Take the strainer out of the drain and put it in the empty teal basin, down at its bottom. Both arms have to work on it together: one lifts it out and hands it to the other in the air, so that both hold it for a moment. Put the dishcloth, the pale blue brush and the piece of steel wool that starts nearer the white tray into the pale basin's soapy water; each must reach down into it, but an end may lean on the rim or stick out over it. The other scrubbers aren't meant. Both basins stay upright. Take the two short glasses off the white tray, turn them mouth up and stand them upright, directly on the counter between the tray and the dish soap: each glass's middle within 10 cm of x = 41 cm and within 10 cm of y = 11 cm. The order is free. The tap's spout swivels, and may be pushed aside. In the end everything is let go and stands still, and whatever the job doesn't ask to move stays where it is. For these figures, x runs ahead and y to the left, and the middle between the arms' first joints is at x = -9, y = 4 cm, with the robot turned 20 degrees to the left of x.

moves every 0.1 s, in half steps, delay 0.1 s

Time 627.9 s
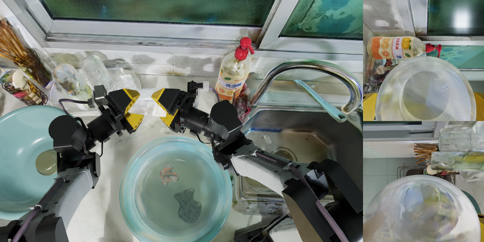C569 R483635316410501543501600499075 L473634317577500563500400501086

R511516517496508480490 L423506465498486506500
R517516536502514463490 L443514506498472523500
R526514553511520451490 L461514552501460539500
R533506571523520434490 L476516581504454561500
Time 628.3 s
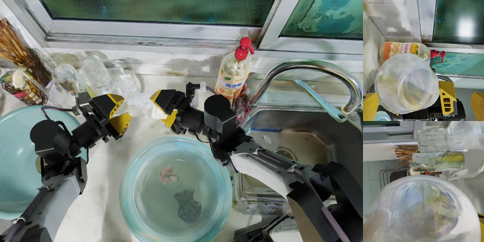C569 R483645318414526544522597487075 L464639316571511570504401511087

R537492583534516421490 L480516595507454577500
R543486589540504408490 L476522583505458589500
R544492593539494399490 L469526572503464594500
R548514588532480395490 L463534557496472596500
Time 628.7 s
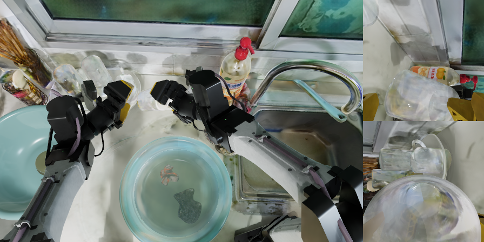C569 R487645328434558548564577494075 L466643328550537578538409518087

R552534582525472390490 L460542548492476597500
R556538570518460392490 L459550539486484597500
R559532567515452395490 L458562530479488597500
R559528561510454415490 L457558525477492596500
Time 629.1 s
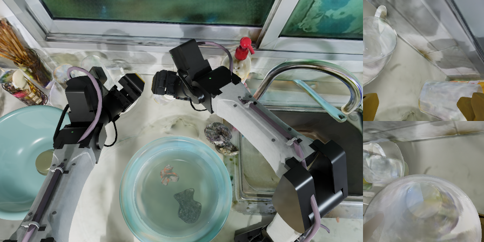C569 R494651337467585540594531512075 L465646333525560576572436526087

R559530554509458431490 L456550523475496595500
R561536544505472455490 L458542524477498591500
R562542536502484469490 L459540526477500585500
R551548524500494481490 L462536523482498570500
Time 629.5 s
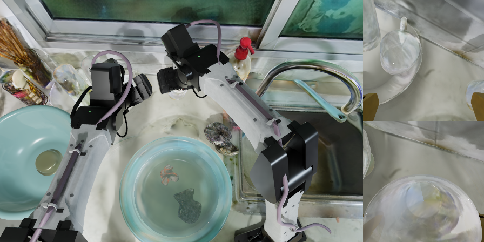C569 R500654344483590539595505531075 L463650336499573568592475529087

R538554513498498487490 L464534517485496556500
R527566501495500490490 L468528508489494538500
R529580489489502490490 L473524503491494525500
R529582489489504490490 L479524499493494514500
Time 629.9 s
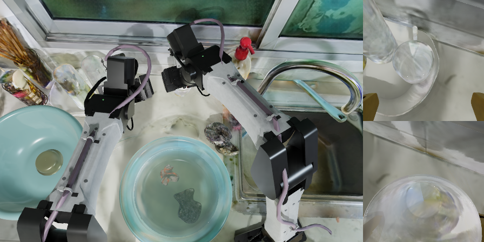C569 R501658347483589542594502534075 L460651339485574566596494528087

R527580490490504492490 L485524499492494510500
R529578491490506492490 L488528498493494508500
R529576489488506492490 L488528498493494508500
R529564489488506492490 L491526497494496506500
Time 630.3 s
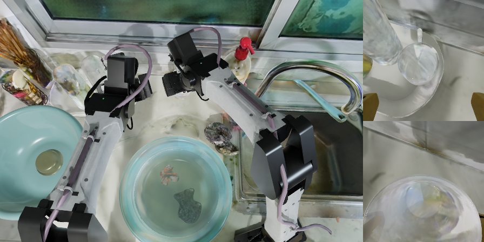C569 R501663347483589542594502534075 L459653339482574564596498529087

R529554489488506492490 L495516496496498505500
R529546491490506492490 L499508497
R529542491490506492490 L501504498
R529544491490506492520 L501504498
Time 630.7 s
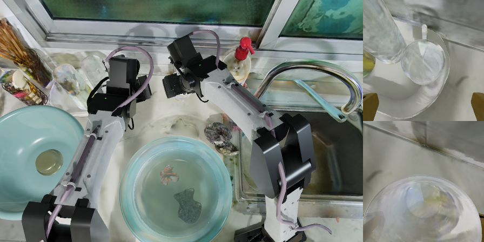C569 R501665347483589542594502534075 L458654339480575563595500530087

R529542491490506492520 L501504498
R524538491492504493517 L501504498
R518534491492504493500 L501504498
R510526491493502495500 L501504498
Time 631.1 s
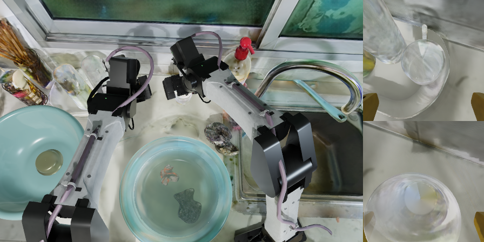C569 R504668347486590540595501532093 L458654339480575563595500530087

R505518493 L501504498
R504508495 L501504498
R501504496 L501504498
L501504498
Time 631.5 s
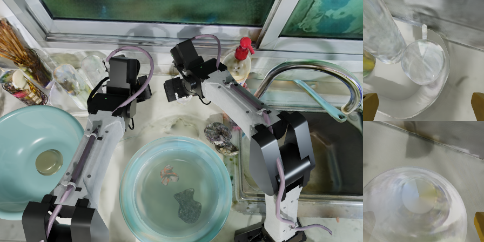C569 R505670346487591539595500532093 L458654338480575563595500530087

L501504498
L501504498
L501504498
L501504498
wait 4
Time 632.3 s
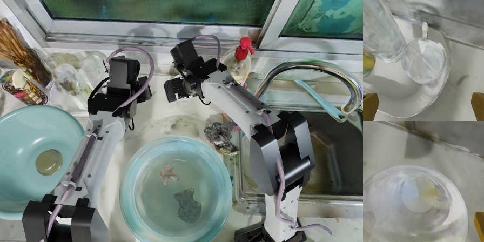C569 R505670346487591539595500532093 L458655338480575563595501530087

R500474500 L496512511
R500450500 L492526523
R495392509 L488542536
R485336526513500506500 L484550545
R471340522520514534500 L481538555
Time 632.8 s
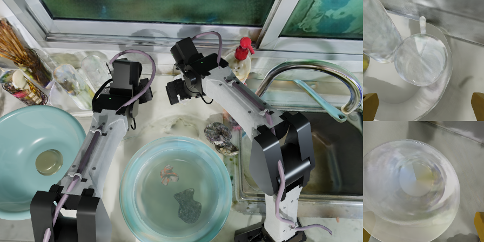C569 R507661342491595531595498532093 L458664341479577561596502530087

R463374510525530557500 L475526561508500496500
R466416476514538575500 L473512559508498496500
R469422455508540585500 L476508551508500496500
R472424441504538592500 L485496537508500496500
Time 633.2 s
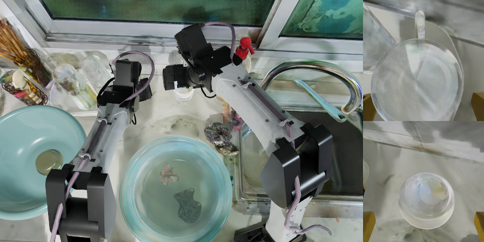C569 R503651343472585546596523516093 L456672348479577560595502530087

R472432433498534597500 L489486526508500496500
R476442424491526599500 L490476522508500496500
R478448416487518599500 L490472522510500497500
R483450407486510597500 L489474519507500498500
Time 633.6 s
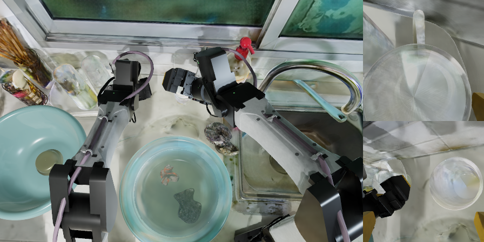C569 R500647334445563555576565501093 L456672350480577561596501529087

R487450402486502595500 L489482513
R493450398486494590500 L494490506503500499460
R498452396486486584500 L500502500500500500460
R501452399486478576500 L501506496498500499460
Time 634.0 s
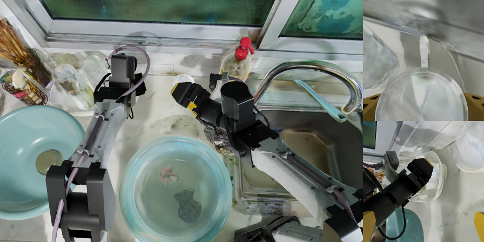C569 R501643321424532556538593498093 L454669352480575563595500530064

R502450401491472569500 L501506496498500499460
R501452418494472555500 L503506497498500499460
R499458430496472543500 L501506496498500499460
R497464454499480527500 L502464507504500499490
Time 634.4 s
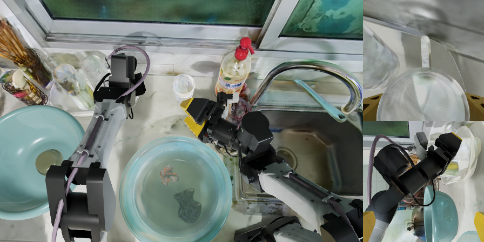C569 R502638310413506549507600499093 L454669352480575563595500530064

R495474471499486515500 L503424516509500499490
R495482483500490506500 L503386516511500499490
R498480489505492504500 L502354520515498499490
R497480490508494503500 L502344518519498494490
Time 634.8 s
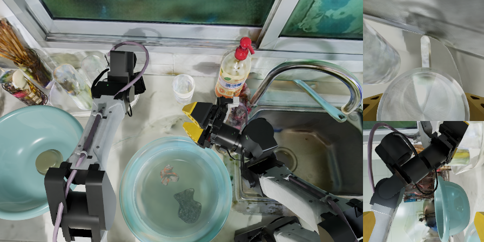C569 R502638307411503545502600496093 L455663350481578559596501529064

R497478490508494503500 L502350511520496490490
R498480493508496503500 L510392501523492465490
R498480495508498503500 L515422493527486441490
R499482496506498502500 L521432482531484422490
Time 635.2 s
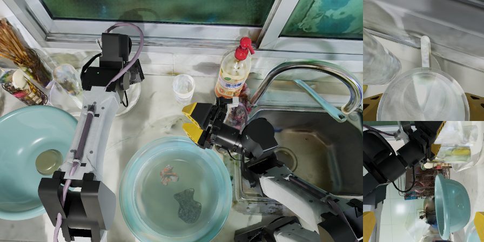C569 R502637306410502543501600497093 L456654352489577563594488531064

R501488498 L530418468534484414490
R500492500 L541398461536488409490
L550388454537492405490
R501498503 L556390443534500402490
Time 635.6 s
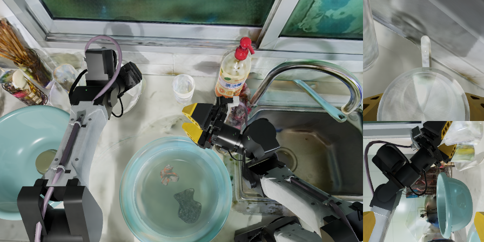C569 R502635306409501542500600498093 L458654348513568572578448535064

R501498503 L555402434530508402490
R501498503 L556408424525518403490
L558410418524526407490
L560408411522534412490
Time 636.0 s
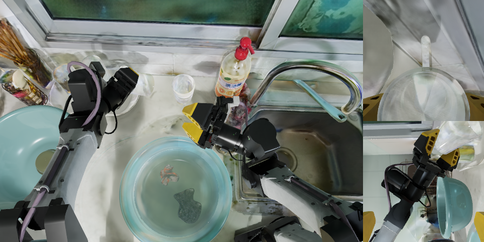C569 R502635306410501543500600498093 L463650340540544580547415523064

L562406407521540421490
L559408398518544430490
L554412392513548437490
L545420399507544449490
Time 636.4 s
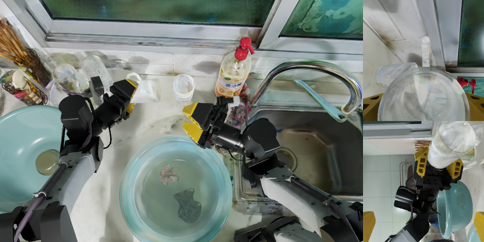C569 R502635306410501543500600498093 L470644329564514576516401505064

L540430410501538460490
L527440435500526475490
L518442455503516486490
L508442471507510492490
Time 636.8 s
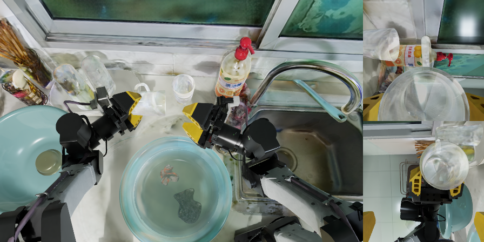C569 R502635306410501543500600498093 L474642320575505566501400507064

L503440478510506495490
L502442482511504498490
L502444482511502499490
L503450486513502500490
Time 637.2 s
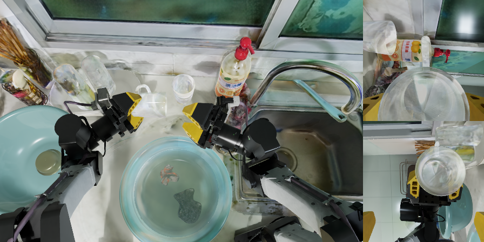C569 R502635306410501543500600498093 L475639319577503564499400507064

L501462490510500501490
L501484496
hold
L499504502
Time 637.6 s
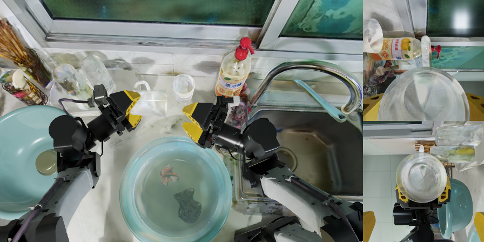C569 R502635306410501543500600498093 L475634318577500564499400502064

L499504502
hold
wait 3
R484498509
R468496519
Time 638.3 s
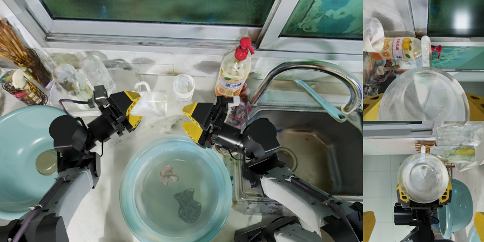C569 R502635306410501543500600499093 L475635317577501564499400502064

R445500532
R428516536
R426522538495504496500
R427520538497506497500
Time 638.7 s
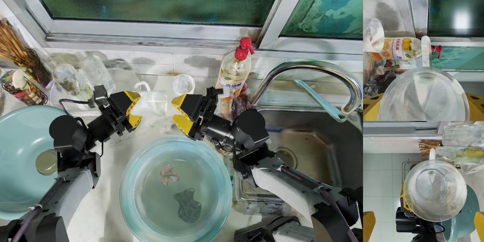C569 R492632311409499541500600500093 L475635317577501564499400502064

R440520534496506499500
R445522530494504498500
R464518517 L506500496
R480518510 L506500496
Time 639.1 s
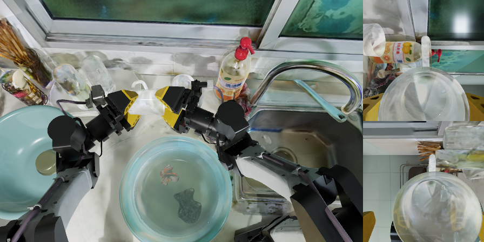C569 R484632316409500542500600501093 L473635318575501566499400502064

R488520504 L506500496
R489520502 L506500496
R489520502 L506500496
R491518501 L505500498
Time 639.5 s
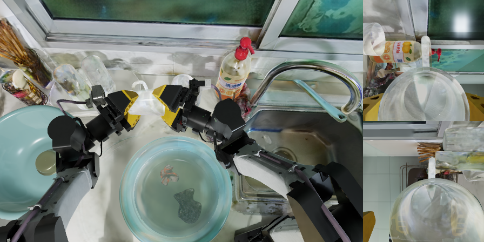C569 R483633316410500543500600500093 L474635318576501565499400502064

R496512501498500499460
R498504499500500500460
R498500499500500500460
R498498499500500500460
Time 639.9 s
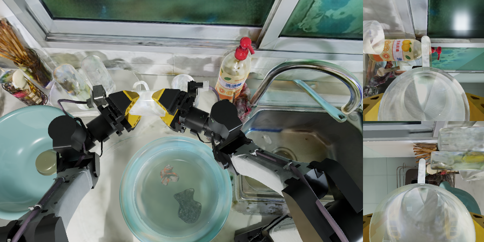C569 R483635317410502543501600499069 L474634318576501565499400502064

R498498499500500500460
R498498499500500500460
R499498497
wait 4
L500502500498500499523
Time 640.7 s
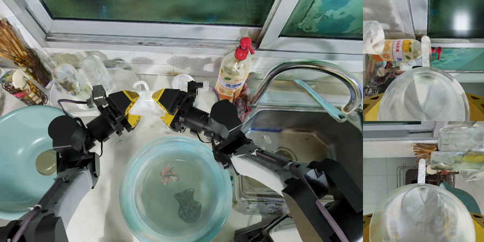C569 R483635317410502543501600499069 L474634318576501565499400502064

L500502500498500499523
L500502500500500500520
R506492502 L499504502
R505492504 L497506501
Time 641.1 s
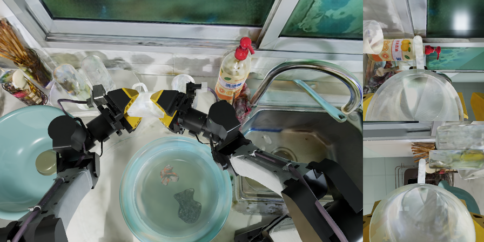C569 R482636316410503543502600497069 L474634317577501564499400501086

R505492504 L497506501
R505492504 L479506486
R504492501 L459506471
R501500504501504492490 L430498450501496504500
R499508508498508482490 L402484441503490510500
R496516518497512465490 L405464450509482522500
R496500530504516457490 L417454465515476535500
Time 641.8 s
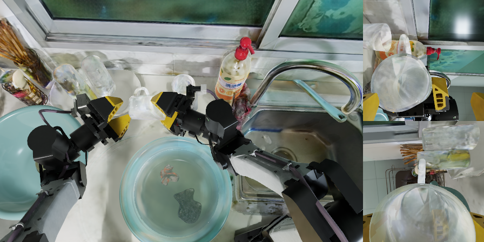C569 R483645317412519544515598486069 L461633310572505569501400506086

R490488535517514440490 L429452473519474549500
R489488538522508425490 L426452481520470558500
R493492540528498412490 L421446483523470569500
R495498545533490406490 L419444483523470576500
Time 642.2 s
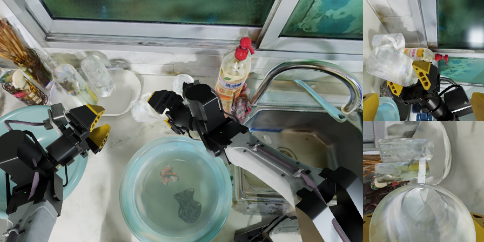C569 R482649320429555545552583481069 L452629303561521576518402512086

R498516544531480399490 L421448471516474582500
R504540537523474391490 L422456462509476584500
R512544532520464393490 L422460450501482589500
R515534531519458396490 L423462442494488591500
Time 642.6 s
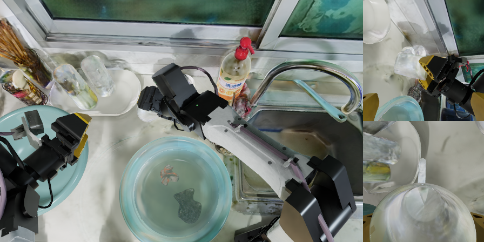C569 R482653323462583540590544495069 L445624293543542580547414519086

R519526526517460415490 L426464428486496595500
R517524523515464431490 L424466419479500597500
R520524515510474453490 L421466411470506598500
R522526510507482467490 L418464408462510597500
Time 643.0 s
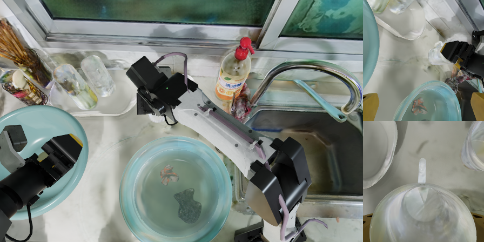C569 R484657325486591539599509514069 L439620277523568570576443531086

R518534504505490479490 L411464414458514591500
R515542501503494484490 L406466423453516585500
R514558496499498485490 L412478448459512568500
R519570488495498483490 L423490467465508553500
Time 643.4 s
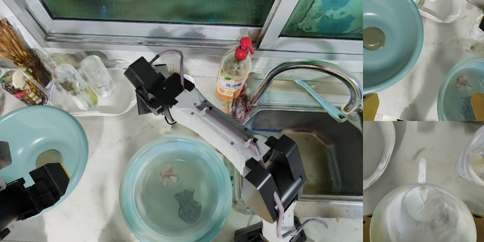C569 R484658327487590542598505518069 L431613263498585553593483531086

R517574489494500485490 L443500482476502534500
R517578487494500485490 L458500492485500520500
R517576487493500485490 L471502498490498511500
R520572486493500485490 L476502502494498506500
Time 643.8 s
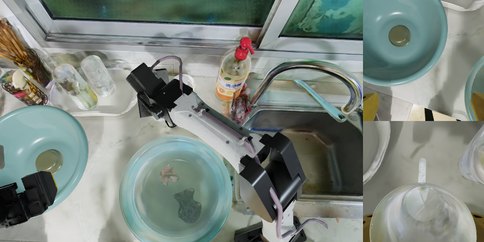C569 R484664327488590542598505518069 L426612261489588546595497530086

R517558487494500485490 L480504504494498504500
R518546485494500485490 L480504504494498504500
R517540487496500488490 L484504503
R517538487496500488490 L491502501
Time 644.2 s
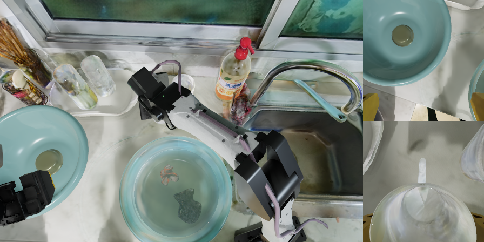C569 R484667327488590542598505518069 L424613261487589544595499530086

R517538487496500488525 L496498501
R517534487496500488525
R515530488496498488521
R510528489495498490500
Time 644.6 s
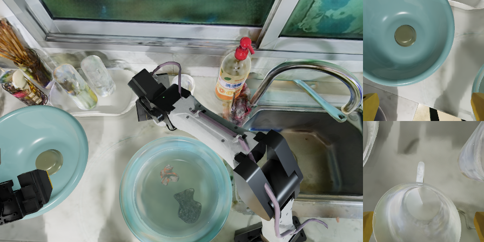C569 R485669327490590542598502518093 L424612261486589544595500530086

R508522490496498494500
R505520491496500494500
R504512495
R501504498
